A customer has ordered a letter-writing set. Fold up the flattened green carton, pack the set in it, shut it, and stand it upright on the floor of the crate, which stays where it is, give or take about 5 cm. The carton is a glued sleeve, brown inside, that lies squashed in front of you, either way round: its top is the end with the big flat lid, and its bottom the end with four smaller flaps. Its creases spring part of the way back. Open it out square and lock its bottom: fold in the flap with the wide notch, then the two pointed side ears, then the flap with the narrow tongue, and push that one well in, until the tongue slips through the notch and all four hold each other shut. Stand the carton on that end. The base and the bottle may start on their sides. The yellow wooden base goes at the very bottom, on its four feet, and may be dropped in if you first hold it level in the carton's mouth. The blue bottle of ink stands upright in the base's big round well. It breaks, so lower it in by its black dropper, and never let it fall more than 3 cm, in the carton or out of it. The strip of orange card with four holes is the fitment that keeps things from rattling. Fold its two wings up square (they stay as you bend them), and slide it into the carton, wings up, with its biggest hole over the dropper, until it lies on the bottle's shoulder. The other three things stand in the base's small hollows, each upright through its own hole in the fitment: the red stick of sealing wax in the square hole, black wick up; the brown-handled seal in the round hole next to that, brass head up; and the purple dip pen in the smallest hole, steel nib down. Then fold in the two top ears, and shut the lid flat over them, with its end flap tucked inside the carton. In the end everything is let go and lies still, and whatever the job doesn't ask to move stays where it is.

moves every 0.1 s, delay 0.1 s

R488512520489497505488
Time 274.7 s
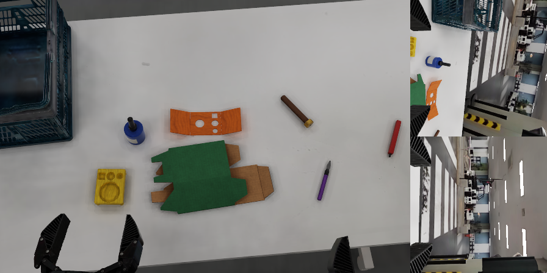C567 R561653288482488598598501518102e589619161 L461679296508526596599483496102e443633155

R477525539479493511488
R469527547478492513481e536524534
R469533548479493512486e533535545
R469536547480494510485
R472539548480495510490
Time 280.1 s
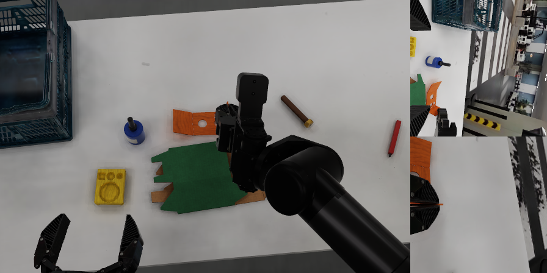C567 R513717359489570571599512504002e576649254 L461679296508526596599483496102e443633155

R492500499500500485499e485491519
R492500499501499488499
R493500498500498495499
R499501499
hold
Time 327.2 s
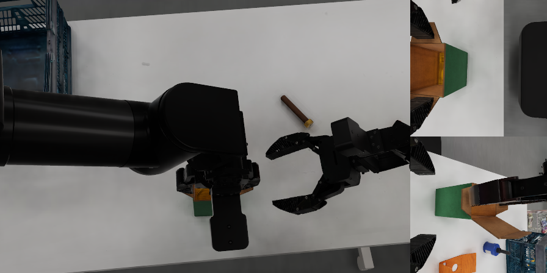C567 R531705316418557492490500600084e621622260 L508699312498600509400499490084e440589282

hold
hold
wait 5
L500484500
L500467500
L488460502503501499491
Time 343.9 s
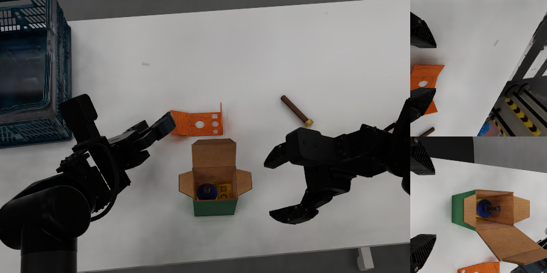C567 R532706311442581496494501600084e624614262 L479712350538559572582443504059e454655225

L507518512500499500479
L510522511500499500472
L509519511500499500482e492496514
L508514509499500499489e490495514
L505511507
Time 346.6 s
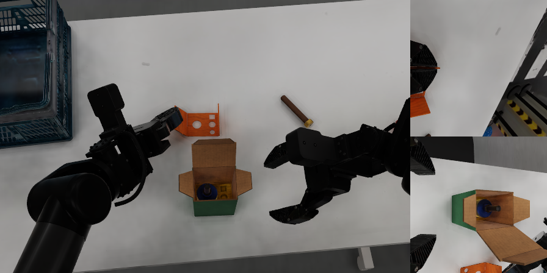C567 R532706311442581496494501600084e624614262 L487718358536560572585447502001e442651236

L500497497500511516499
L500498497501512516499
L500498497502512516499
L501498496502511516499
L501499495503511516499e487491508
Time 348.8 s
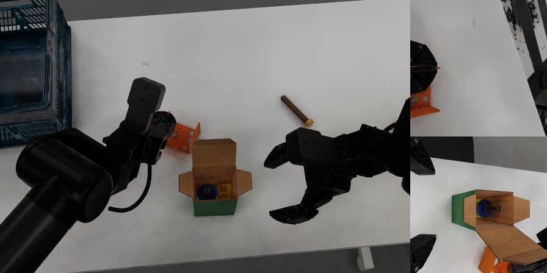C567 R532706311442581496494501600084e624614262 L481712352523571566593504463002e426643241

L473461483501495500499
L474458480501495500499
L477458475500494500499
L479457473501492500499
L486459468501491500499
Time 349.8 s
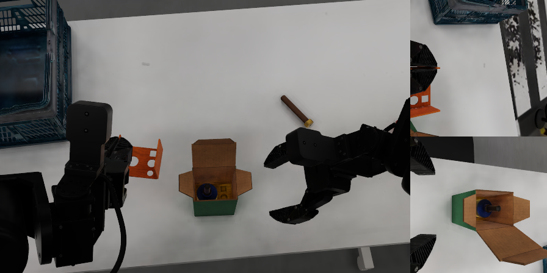C567 R532706311442581496494501600084e624614262 L467676322501572570600506493002e421648219

L530494478501492499499
L534500484500494499499
L538505491501496498499
L537507493500497499499
L523506495
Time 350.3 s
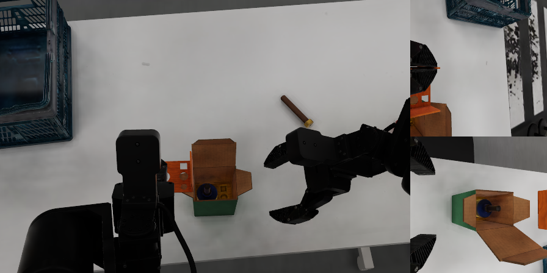C567 R532706311442581496494501600084e624614262 L482675313492570571600506506002e436654214

L519506501
L517507504
L522508503
L517507503
L510504502
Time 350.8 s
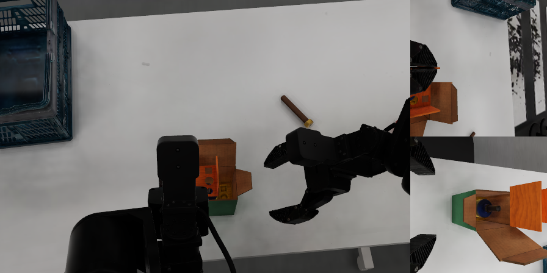C567 R532706311442581496494501600084e624614262 L492679313491571570600506506002e444656215

L508503503
L508503504
L509503504
L507503503
L507503503
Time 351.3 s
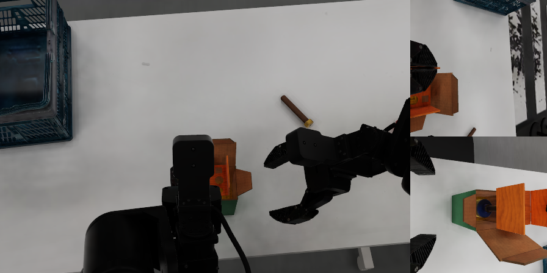C567 R532706311442581496494501600084e624614262 L496680314491571570600506506002e446656216

L507503503
L507502503
L504501503
L502500502
hold
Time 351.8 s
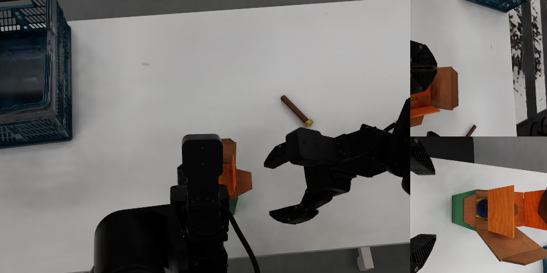C567 R532706311442581496494501600084e624614262 L498681315492571570600506506002e448656217

hold
L501505501501500498499
L501510501
L499514498500500499499
L500514499
L499514498
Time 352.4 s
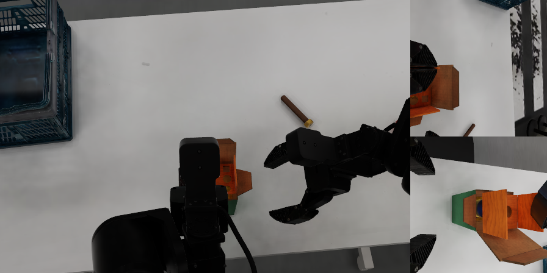C567 R532706311442581496494501600084e624614262 L498684316494570571600503506002e446656216

L499514498
L500514499e491498501
L499512499e491498502
L499509500
L500505500
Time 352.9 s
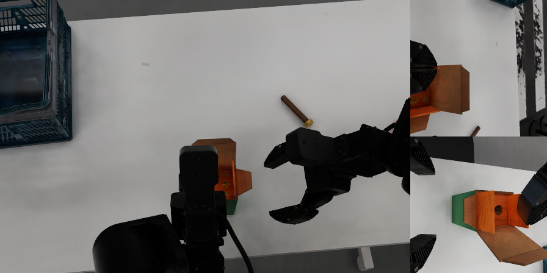C567 R532706311442581496494501600084e624614262 L498690315494570571600503506002e443656215

L499506499
L499507500
L499509499
L500508499
L499505499499500500514
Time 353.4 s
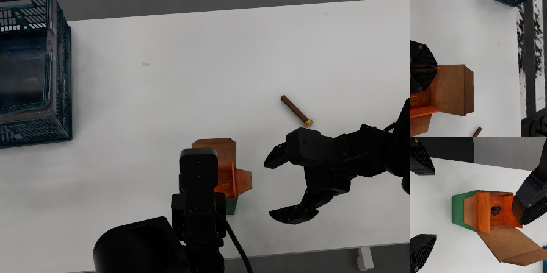C567 R532706311442581496494501600084e624614262 L498693316494570571600503506002e442656215

L499502499499500500512e495499503
L499501499500500500509e494499503
hold
hold
hold
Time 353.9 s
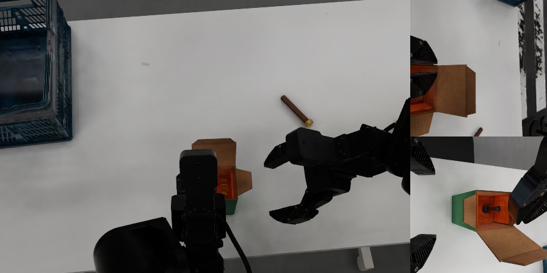C567 R532706311442581496494501600084e624614262 L498694315494570571600503506012e441655215

hold
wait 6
R507497502503516495488 L499483501
R514494504505531490488 L499465500
R522493499506535491485 L490463501496510502510
R527495502508537493490 L479473497491520504510
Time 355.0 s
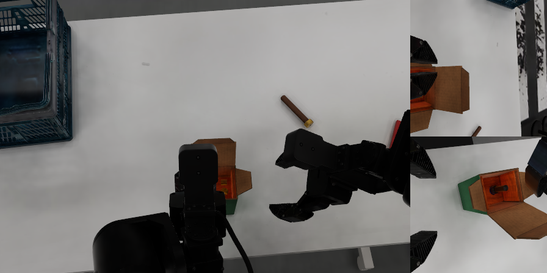C567 R536705314452586517524494597074e627614258 L498687313496573569600503502013e440654218

R537502503510538495489 L465485500491528507518
R539503504512539498492e509515464 L468495500490535507513
R544507503513539501489e510513459 L469505501491537507518
R544509503514537504492 L475508502492538504512e439447535
R546512503517535507490 L479513498493540502517e427426528
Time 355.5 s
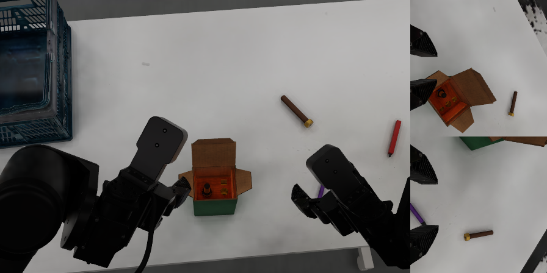C567 R555705319484578561580475554059e630620243 L487685311523585548584507446036e420642234

R548513504519534508493 L481518494494547501512e428414523
R549517502520532510489 L483523492496551498517e439420513
R530513500511518506492 L482521488496545499512e454436506
R532514501512518506495 L478528481496553498508e465448501
R543508515524524511500 L483541480497552497500e482470501
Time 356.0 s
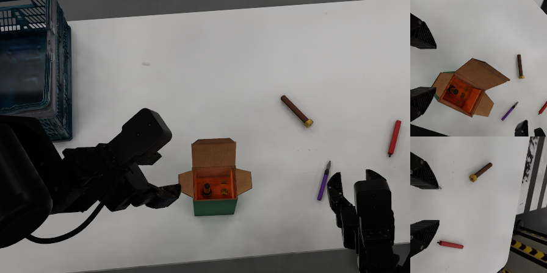C567 R576708323512553584598479499045e626629228 L485690314545584531551504414058e402622242

R553521510527526513500e448549467 L487554478498549497500e498492505
R551524516518518507500e454538483 L488547479498532500500e504502505
R547524521509510503500 L492530487498513501500
R531509518505505501500 L501509498
R513502506 L503501500
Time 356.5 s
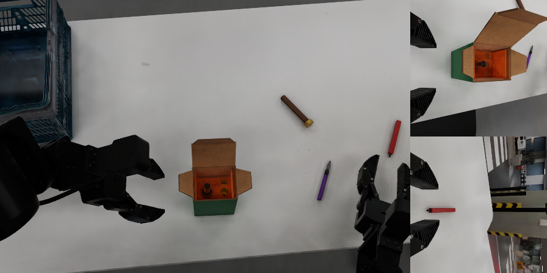C567 R597716331533527591594500466045e608645220 L482705309557582505506502400059e399617243

L502500499
L502500499
L502500499
L502500499
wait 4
R502507506500500500488
R504515512500500500488
R505515513500500499486
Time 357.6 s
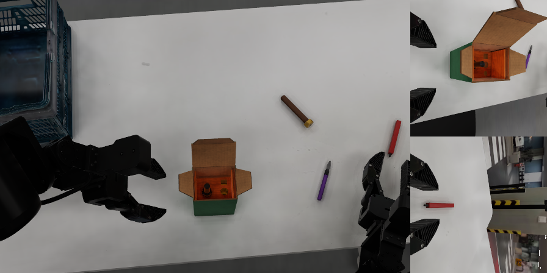C567 R598717333533526591594500465042e607646222 L483705309557582504505502400059e400618244

R506512512500500499492
R506507511
R505504510
R504502510
R503503509
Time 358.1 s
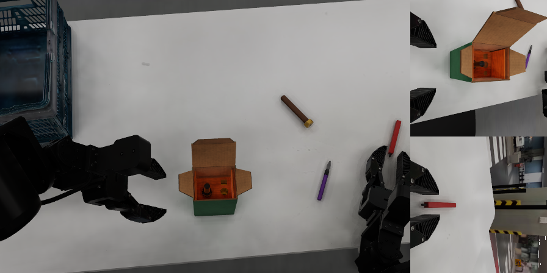C567 R601723339533526591594500466029e601649227 L483705309557582504505502400059e400618244

R502502505
hold
hold
hold
R500500500500500500471
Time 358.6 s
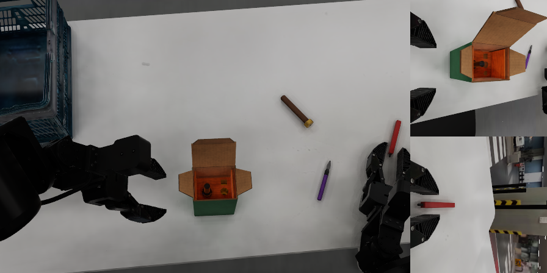C567 R602723341533526591594500466029e599650228 L483705309557582504505502400059e400618244

R500500500500500500471
R500500500500500500481
R500500500500500500492
R500500500500500500492
R500500500500500500492
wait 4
R498486498495491496492
R496471496491483492492
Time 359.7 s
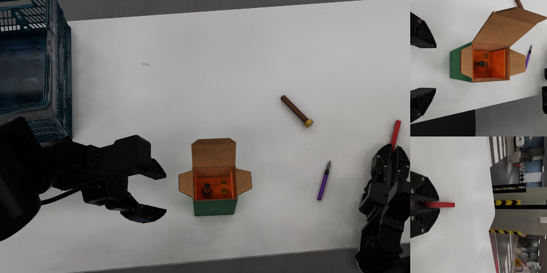C567 R601723341532527591595499468009e603647228 L483705309557582504505502400059e400618244

R493460492490475488492
R480460488489469486492
R477461486490467482492
R475462486492467481492
R472466484495467480492
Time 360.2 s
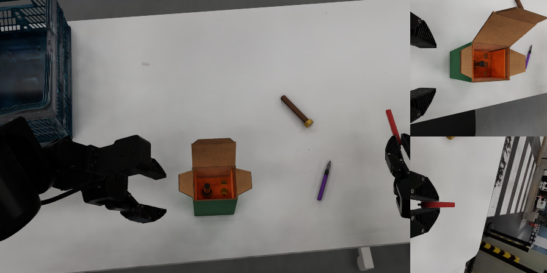C567 R595703338495540591594471517009e633619229 L483705309557582504505502400059e400618244

R473467484498467479492
R471470485500468478492
R471469487502469477492
R469471486504470477492
R468470488506471476492
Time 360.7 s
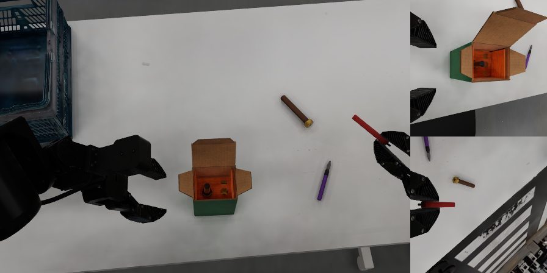C567 R581687331463551577550441563009e642592236 L483705309557582504505502400059e400618244

R467472488507472475492
R465472488508472475492
R464474488507473475492
R464475489507473475492
R463476490507473474492
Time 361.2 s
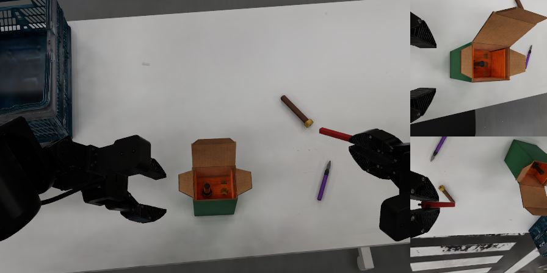C567 R564675324454565560482427565009e642582239 L483705309557582504505502400059e400618244

R463479490507474474492
R462481491505476477492
R476487496503486486492
R475486498504485485492e483556505
R469489493501478475492e468570523
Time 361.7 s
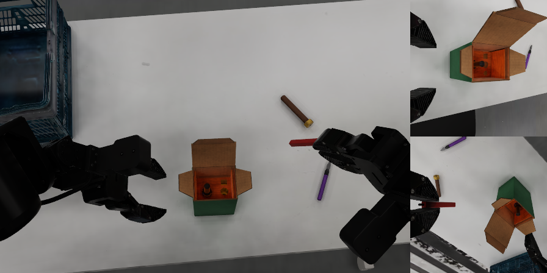C567 R548668319463580547430443543009e638599241 L483705309557582504505502400059e400618244

R460485495501475473492
R459487498499474473492
R459493496496475473492
R455503497495479477492
R452511497495483482492
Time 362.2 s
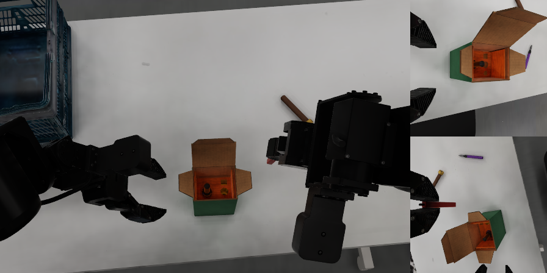C567 R530665315491595531401488507009e614624264 L483705309557582504505502400059e400618244

R463521498497490490492e460494532
R474527502499497497492e480493517
R491519502
R497507499
hold
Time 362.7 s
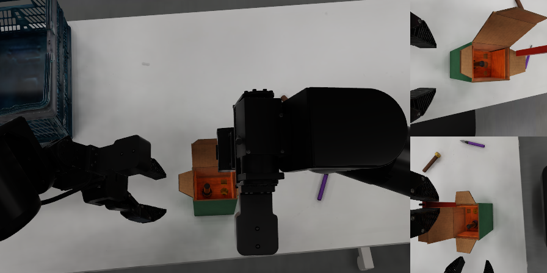C567 R516673315499596526400500495009e598624277 L483705309557582504505502400059e400618244

hold
hold
R492506499
R484510498501499499492
R487519497e492497506
R494524498e499494505
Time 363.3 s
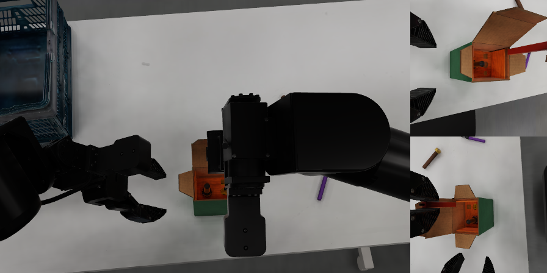C567 R512676315499596527400500495009e595625278 L483705309557582504505502400059e400618244

R502517501
R502514500
R502515501
R502516499e503496502
R502514498e503494504
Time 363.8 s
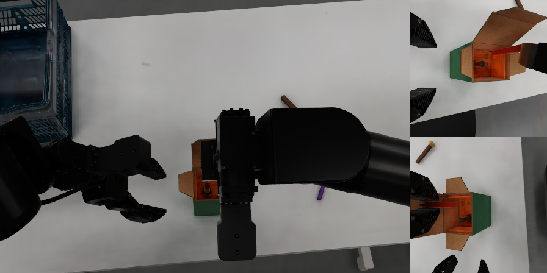C567 R511684315499596527400500495009e594624279 L483705309557582504505502400059e400618244

R503509501
R503508500
R502508500
R502509499
R502509499e501496503
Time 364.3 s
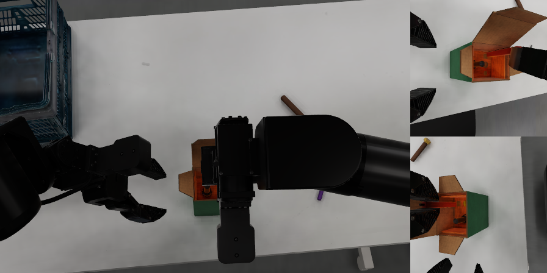C567 R511689315499596528400501495009e595623280 L483705309557582504505502400059e400618244

R501508499e501494504
R503504501
R503502500
R502500500
hold
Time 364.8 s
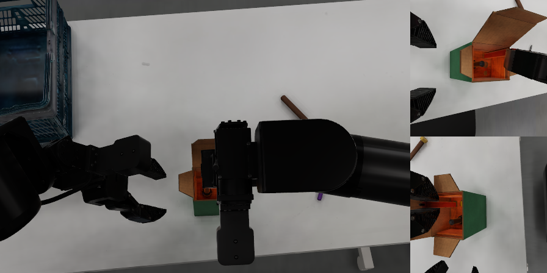C567 R511691315499596527400501495009e595622281 L483705309557582504505502400059e400618244

hold
R502500500
R503500500
R502500500
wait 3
R500503500
R500505500
R501504500
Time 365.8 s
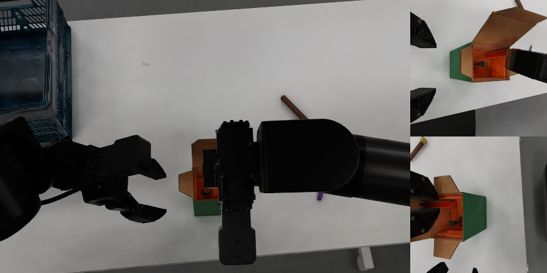C567 R512691315499596527400501495009e595622280 L483705309557582504505502400060e400618244

R500503498
R500502499
R500502499
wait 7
R500497500
R500495499
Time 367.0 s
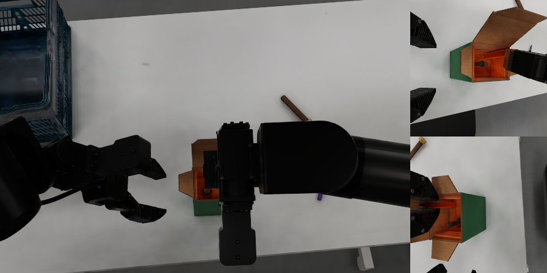C567 R512692315499596527400501495009e595622280 L483705309557582504505502400060e400618244

R500495500
R500496502
R501497503
R501498502
R500498502
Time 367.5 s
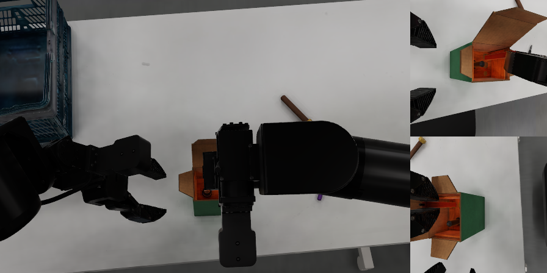C567 R512691314499596527400501494009e595622280 L483705309557582504505502400060e400618244

R500498502
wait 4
R500502500
R500505499500501500492
R500504499
R499503497
